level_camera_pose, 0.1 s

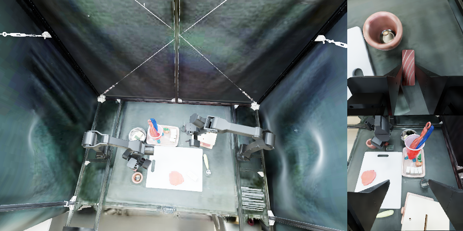R 65 1037 333, -58 82 3, 6 1 100, 85. L -265 1227 181, -16 91 -39, -91 1 41, 23. Camera 1245, -2 92 40, 100 2 0
R516759333442582503506501600085 L434807295484591461409501541023

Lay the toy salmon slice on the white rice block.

R516759333442582503506501600086 L432801295484591461408501540000
